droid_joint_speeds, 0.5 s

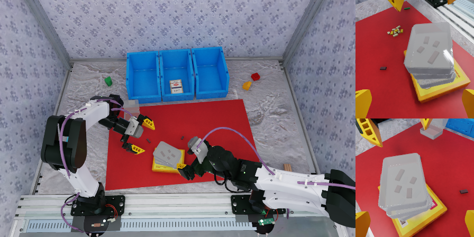R joints 64 53 20 4 6 9, 152 -36 123, 48 73 -48, 81 -58 -8, 92. L joints -11 99 61 -65 61 116, 228 119 114, -26 -84 -48, -91 38 -15, 91. Camera -169 -5 950, 50 0 -86, -1 -100 -1

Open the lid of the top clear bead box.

[-0.01, 0.16, -0.09, 0.28, -0.08, -0.04, 0.00, -0.09, 0.00, 0.01, -0.01, 0.00, 0.00, 0.05]
